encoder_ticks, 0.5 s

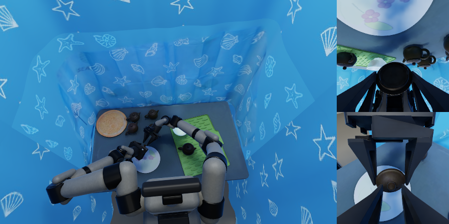R joints -38 12 -56 -66 12 -19 -85, 354 129 139, -64 61 -48, 68 73 2, 29. L joints -23 85 -60 -137 -132 -18 -6, 330 148 126, 49 -44 -75, 67 74 0, 53. Camera -96 5 1268, 51 -2 -86, -7 -100 -2
1618,2181,1416,1297,2184,1831,1084,29,1789,3019,1368,488,545,1844,1974,53

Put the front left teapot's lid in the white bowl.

1604,2161,1384,1337,2194,1807,1093,28,1789,3019,1368,488,545,1844,1974,43
